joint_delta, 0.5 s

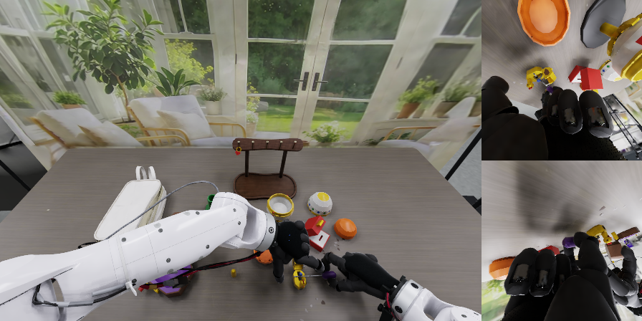R joints -104 -41 68 -84 -39 -25 -13, 365 -229 27, -3 75 -66, -100 -4 0, 14, tips -12 -138 204, -2 -152 194, -10 -118 108, 4 -115 107, 15 -113 96. L joints 44 -77 -13 -68 76 -37 3, 378 -136 63, -20 -5 -98, 23 -97 0, 77, tips -49 113 199, -30 201 196, -8 128 111, 4 125 96, 20 119 86. Camera 167 -8 616, 73 1 -68, 2 -100 0

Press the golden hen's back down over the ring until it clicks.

R503511507521506477492486t500499500i500499500 L500500500500500500500502t501500500i501499500
